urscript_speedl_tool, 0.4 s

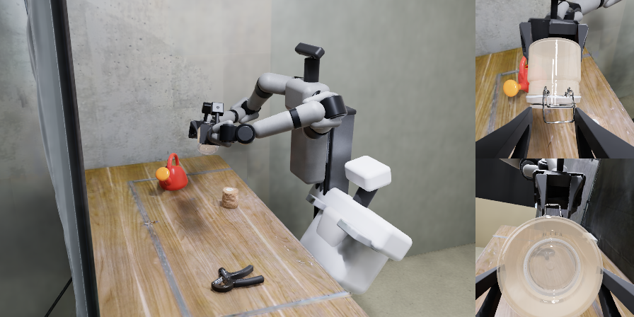R -116 550 1767, 19 -6 -98, -97 -19 -18, 79. L -92 517 1643, -19 35 92, 98 14 14, 37. Camera 845, 0 34 94, 100 0 0

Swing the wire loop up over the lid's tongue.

speedl(in_tool([0.000, 0.000, 0.000, 0.00, 0.00, 0.00]), a=5) # right
rq_move(146) # right
speedl(in_tool([0.004, 0.003, -0.013, 0.05, -0.02, 0.06]), a=5) # left
rq_move(152) # left
